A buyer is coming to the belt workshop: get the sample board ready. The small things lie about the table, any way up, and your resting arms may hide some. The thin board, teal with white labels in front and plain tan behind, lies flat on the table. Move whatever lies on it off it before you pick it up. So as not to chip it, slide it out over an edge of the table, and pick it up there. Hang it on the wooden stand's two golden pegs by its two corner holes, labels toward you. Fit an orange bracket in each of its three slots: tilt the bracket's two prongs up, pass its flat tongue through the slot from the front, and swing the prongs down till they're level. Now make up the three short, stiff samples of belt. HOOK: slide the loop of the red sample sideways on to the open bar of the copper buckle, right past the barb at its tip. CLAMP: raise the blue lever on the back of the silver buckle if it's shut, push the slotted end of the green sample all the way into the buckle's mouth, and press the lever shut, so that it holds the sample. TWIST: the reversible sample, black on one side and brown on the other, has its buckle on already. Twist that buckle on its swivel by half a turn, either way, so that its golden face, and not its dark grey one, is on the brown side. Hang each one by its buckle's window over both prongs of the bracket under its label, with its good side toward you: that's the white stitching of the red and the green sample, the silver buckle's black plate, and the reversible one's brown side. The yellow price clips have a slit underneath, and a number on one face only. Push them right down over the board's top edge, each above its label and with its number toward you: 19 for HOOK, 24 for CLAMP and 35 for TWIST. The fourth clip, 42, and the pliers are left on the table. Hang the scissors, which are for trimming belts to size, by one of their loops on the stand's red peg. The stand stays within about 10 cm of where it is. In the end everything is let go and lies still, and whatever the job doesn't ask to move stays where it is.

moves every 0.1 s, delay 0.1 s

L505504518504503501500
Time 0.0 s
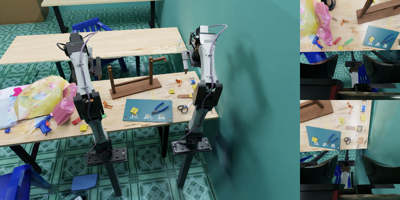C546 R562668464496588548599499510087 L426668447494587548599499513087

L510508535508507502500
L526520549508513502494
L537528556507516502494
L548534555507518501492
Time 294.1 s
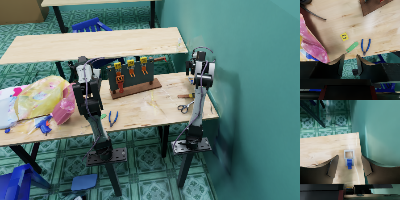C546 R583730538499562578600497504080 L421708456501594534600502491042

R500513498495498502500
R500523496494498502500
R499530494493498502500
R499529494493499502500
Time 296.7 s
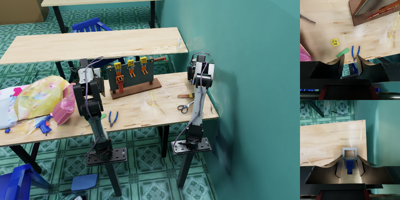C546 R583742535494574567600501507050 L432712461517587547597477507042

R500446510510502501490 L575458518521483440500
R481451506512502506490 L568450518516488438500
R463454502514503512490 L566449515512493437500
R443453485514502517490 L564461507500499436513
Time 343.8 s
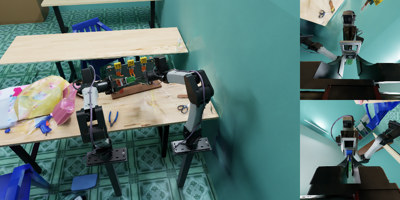C546 R476674451403514481523570433006 L472672448581524553477430568038

R498491494
R498491493
R498491494
R498492494
R499494494 L499502501
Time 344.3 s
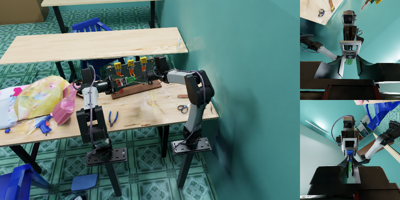C546 R476673451403514482523570432006 L472672448582524552477430568038

R499494495 L498503502
R499495495501498502500 L498503502
R499495495501498502500 L498503502
R500496496502498502500 L498503502
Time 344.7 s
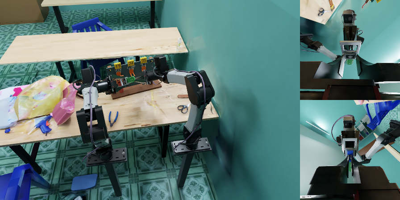C546 R475673451403514482523569431006 L472671447582523552477430568038

R500496496503498502500 L498503502
R500496496503498502500 L499503502
R500496496503498502500 L499503502
R500496496503498502500 L499503502
R500496496503498502500 L499503502
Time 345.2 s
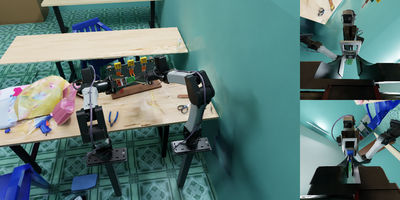C546 R475673451403514482523568431006 L472671447582523552477430568038

R500496496502498502500 L499503502
R500496496502498502500 L499503502
R500497497 L499503502
R500497497 L499503502
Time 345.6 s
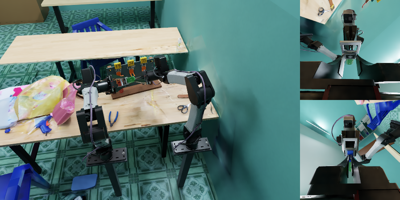C546 R475673451402513482522570432006 L472671447583523552477430568038

R500497497 L498503502
R500498497 L498504503
R500498498 L498504503
R500498498 L499504503
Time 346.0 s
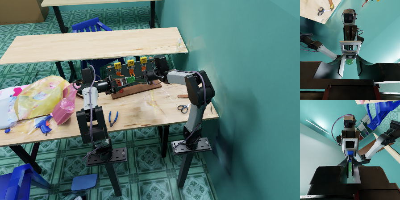C546 R475672451402513482522571433006 L473671447583522551477430568038

R500499498 L499504503
R500499498 L499504503
R500499498 L498505503
L498505504
L498505504
L498505504
R511503504501497501500 L494513509501494507490
R522507509502494502500 L491521514502490513490
R527508517501496502500 L489534525506485530490
R530508525499498501500 L486546536508480545490
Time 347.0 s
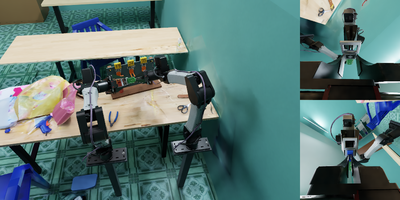C546 R477672451403512481522573435006 L473671447582524552480427565038

R523514518495499498500 L483546547515475555490
R514531517491503492500 L486532545522480557490
R520555528486514480500 L489517541527486556490
R528565539486522471500 L490508541530487556490
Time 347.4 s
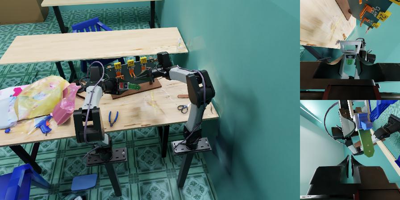C546 R483667447405506468524579444006 L470689457549555568510420559038

R547573552487528463510 L492504543531489555490
R562583558487530455510 L495506544530489554490
R575593556484530450514 L497505543530488552490
R583598547481528448508 L498502541531487551490
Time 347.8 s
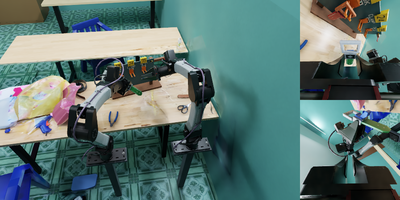C546 R493673459403523488525577441017 L472697465512558580554428544038

R588599536478526448512 L501490540533487549490
R591597530477525448508 L503481539536487547490
R595595528477524449512 L505478536536487545490
R599593526477525450508 L506477531536487543490
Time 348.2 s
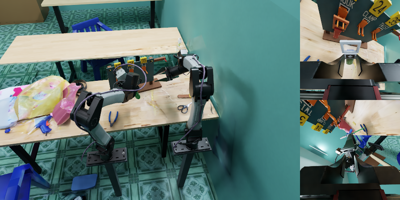C546 R512689473416554511533565432032 L475706474480538590585461535038

R603591526477527451512 L508502525527490541490
R606590524476529451508 L511527521518492540490
R609587524477530452512 L510522513513494528490
R612585524478531452508 L507508506511497517490
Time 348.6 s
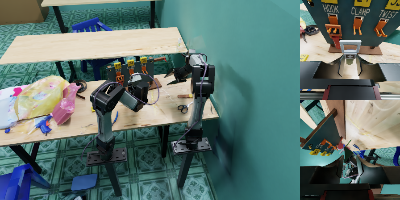C546 R531704485443579524536550421046 L477716481464513592593499537038

R610583518478529454512 L505480504513500503490
R607581511477528456508 L506472504511502497490
R592572498476523463509 L506476513509504495490
R579563487476520468500 L504476522509505494490
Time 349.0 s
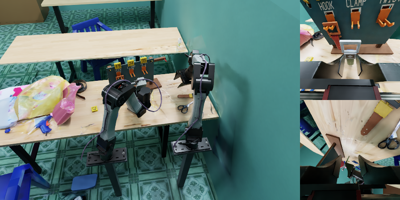C546 R550719496475593528532535412060 L477718482460505591591509540038

R564550481479515475500 L507473526510506493490
R555540479481512480500 L510471527510507492490
R549537479482511484500 L514477520509508494490
R546536478482510485500 L515483514507508495490
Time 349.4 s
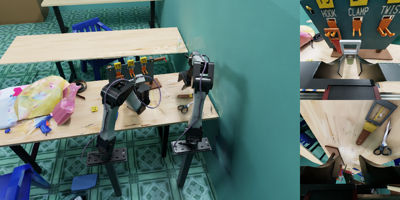C546 R556724498488596526529529409064 L475715486458502591591506542038

R545536478482510486500 L513487510506508496490
R545536478482509486500 L512487510506507496490
R540533478483508487500 L512487510506507496490
R530526479485506488500 L512487509506507496490
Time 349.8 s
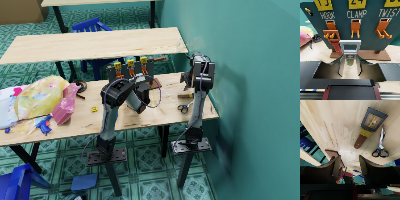C546 R562727498492597523525525406064 L476714487459502591591505541038

R520517481488503490500 L511489508505506496490
R513509484491502492500 L508492506504505497490
R510505488494501494500 L505496504502503498490
R508503492496501495500 L503498502
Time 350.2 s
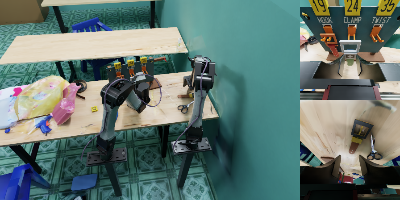C546 R566732494499599515524515404064 L478711489464499593593500536038

R505502496497500497500
R503501498
hold
hold
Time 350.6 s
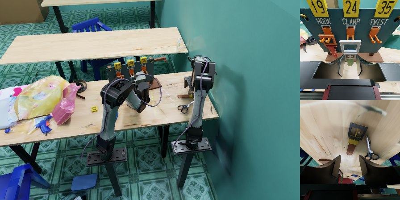C546 R568733493503599512524511403064 L479711490465498594594500535038

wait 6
L500502500499500501490
L500503501
L500504504499501501490
L499504507
L497503510
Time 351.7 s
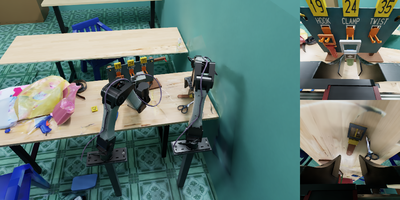C546 R568733493503599512523511403064 L479711490465499594594499535038

L496502512
L497501512
L498502511
L498502510
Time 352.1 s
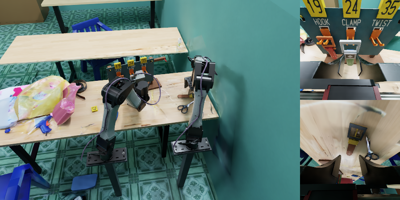C546 R568733493503599512523511403064 L478711494464498593593499536038

L497503510
L497504508
L498504506
L500504503
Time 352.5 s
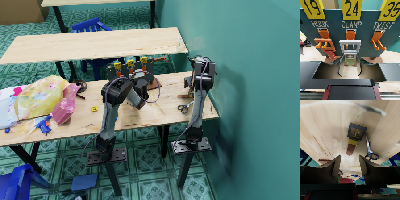C546 R568733493503599512523511403064 L476711496464498593593499536038

L501503502
L500503501
L500503501
L500503501
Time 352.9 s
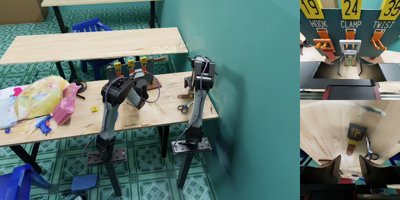C546 R568733493503599512524511403064 L477711497465498594594499535038

L499502501
hold
hold
hold
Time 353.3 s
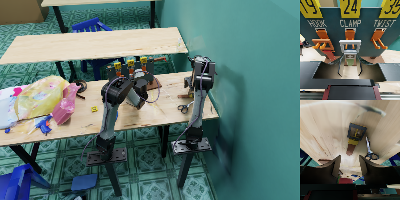C546 R568733493503599512524511403064 L476711497466499594594500534038

hold
L499501504
L498501509
L497502511501499499490
L497503509
L499506505
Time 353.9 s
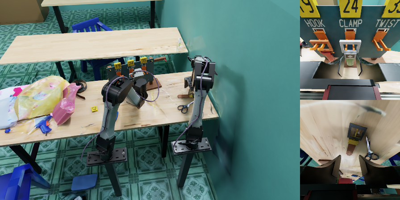C546 R568733493503599512524511403064 L475712499465499594594500535038

L500509502500500500490
L501504501
hold
hold
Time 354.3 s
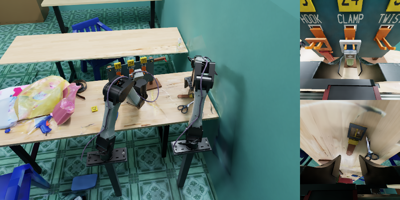C546 R568733493503599512524511403064 L475715500465500594594501535038

hold
hold
hold
hold
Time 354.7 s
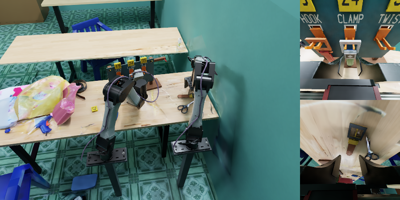C546 R568733493503599512524511403064 L475715500465499594594500535038

hold
hold
R500504500499503500500 L499501500500500501514
R500507500498507501500 L500501500500500501507
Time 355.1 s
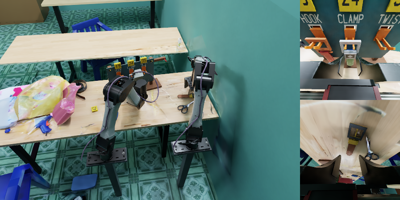C546 R568733493503599512524511403064 L475715500465499594594500535038

R501514500496510502500 L498500499501499500524
R501518499495512502500 L496496498502498499516
R501519499495513502500 L500494483502497499511
R500516500495512502500 L504494468501496499500
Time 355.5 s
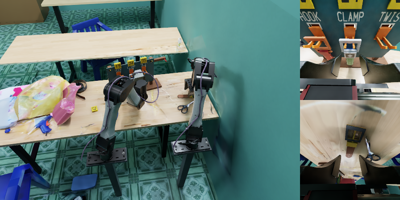C546 R568737492502600507518507402064 L475715500465499594594500535063

R500514500496511501500 L508498464500498500500
R500514499496511501500 L514493466501501499500
R500510499497509501500 L508483479504500497500
R500508499497508501500 L500480488505498497500
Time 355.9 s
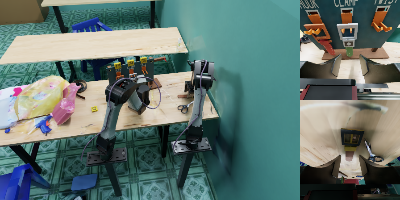C546 R568742492501600502510502401064 L480720492467502594594504533063

R500507499498507501500 L496479493505497497500
R499506499498506500500 L496481494504497497500
R499503500499505500500 L496482494504497498500
R499503500499504500500 L496483494503497498500
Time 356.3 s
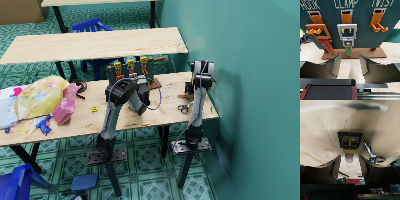C546 R568743492501600501506501400064 L480719491467501595595503533063

R499502499499503500500 L497485494503498498500
R499502499499503500500 L499491496
R499502500 L500498498
R499502499 L500502499
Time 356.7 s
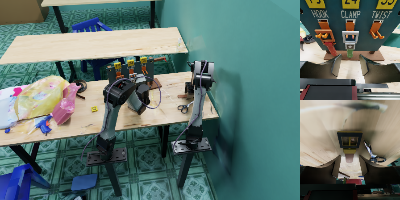C546 R568744492501600500504500400064 L479715490465499594594499535063

L500502500
L500502500
L501502500
L501502500
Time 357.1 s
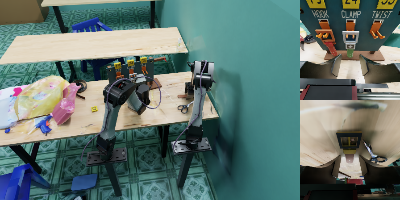C546 R568744492501600500502500400064 L479715490465499594594499535063

L501502500
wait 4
R500500499500500500460
R500500499500500500460
R500500499500500500469
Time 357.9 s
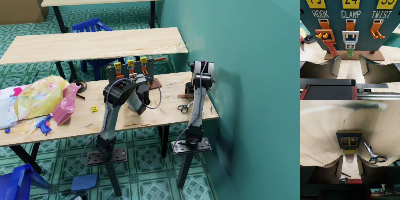C546 R568744492501600500502500400039 L479715490465499594594500535063

R500500499500499500487
R500500499500500500488
R500500499500500500488
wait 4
R498485491497499501490 L502511494493503500500
R497469482494499501490 L504520489486506499500
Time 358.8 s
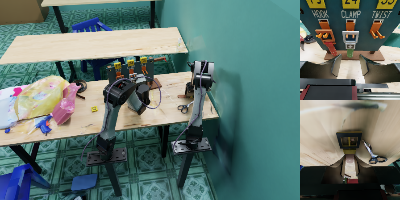C546 R568744492501600500502500400030 L479715489465499594594500535063

R497458486496499501490 L502520477481509494500
R499448495500500500490 L503513469480511488500
R502452508506499498490 L494513461478507480500
R504462511508497497490 L485520457474503474500
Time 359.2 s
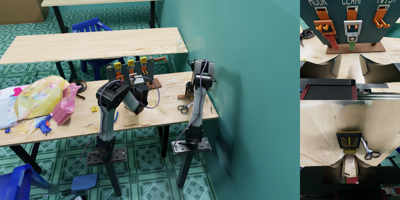C546 R568739488500600494502494400030 L478718482472515595596500529063

R496472506510489495490 L480520463472498469500
R487475504513482493490 L477516470471495465500
R479468495517476490490 L479518474469493465495
R474462491522472487490 L487518476469494465495
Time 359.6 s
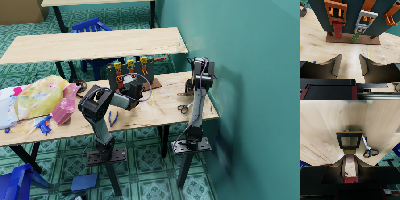C546 R566735487501600499510499401030 L473719473480541589592477531062

R478461489525471485490 L491517477469495464493
R483463490527471484490 L491517477469494462500
R487471494528471481490 L488520473465489459494
R487476497529470479490 L489521470461485456500
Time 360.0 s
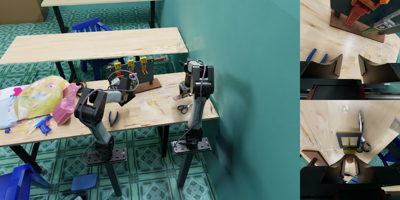C546 R556728476508598516538512408030 L465726468490569572578460549054

R482478502531467477490 L493505464459478449493
R478476508533465475490 L497491457457472445495
R473473518536463474490 L503467453458466441494
R469470525538463474490 L507449453458461438500
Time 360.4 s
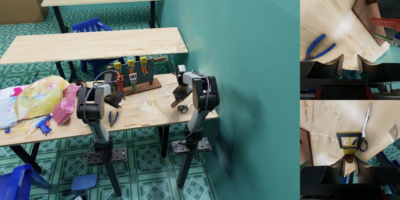C546 R548727467515591540571519432029 L458728460512588546540453579046

R464466532540462474490 L504437459461459439494
R459462536542461473490 L500428466464457440500
R458466536540462472490 L498438476473464453495
R458470534539464471490 L497451483480471464500
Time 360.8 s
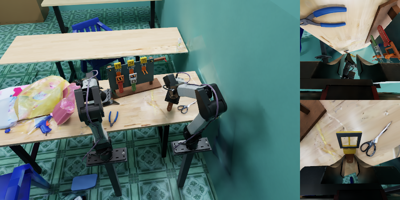C546 R536728466509574567596510476029 L454714452543584533481473594039

R459458522541470475490 L503468487486483476500
R457446511544474480490 L505476491491490483500
R456440502543478485490 L506480494495494489500
R455436499542481489490 L505482496497496491500
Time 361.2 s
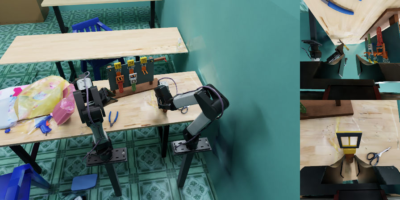C546 R523729463494553584597484517030 L453708450553578532462489592038

R456439500539485492490 L503483496498496493500
R457446498535487493490 L503484496498497493500
R453453498531488493490 L503486496498497494500
R448456497528489493490 L503491497498498496500
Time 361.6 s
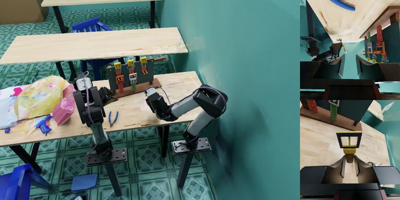C546 R509722458477531592586461534030 L453705450556576533459491591038

R444458500525491496490 L502497497498499497500
R442458503522493500490 L500499498
R438459507519496504490
R437464506517498506490
